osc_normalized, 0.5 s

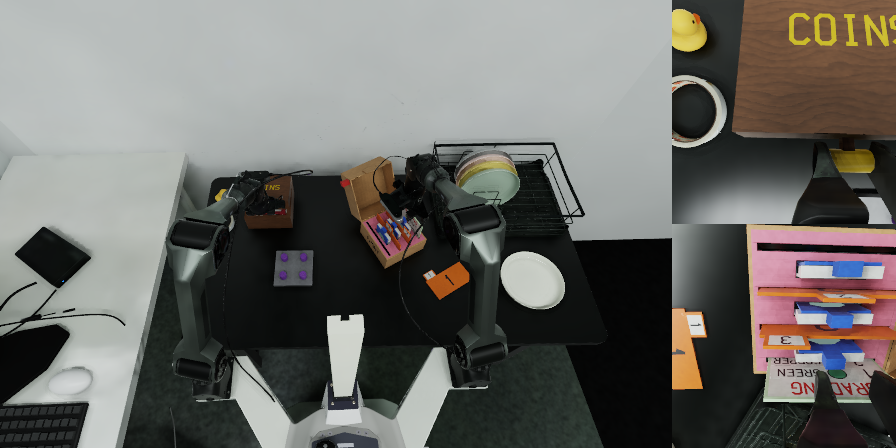R 419 -214 136, 2 1 -100, 89 46 2, 29. L 461 208 122, 32 0 -95, -2 -100 -1, 30. Camera -167 10 1078, 51 -2 -86, -5 -100 -1

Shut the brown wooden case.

[0.000, 0.000, 0.000, 0.000, 0.000, 0.000, 0.40, -0.036, 0.004, -0.137, 0.012, 0.058, 0.000, 0.51]
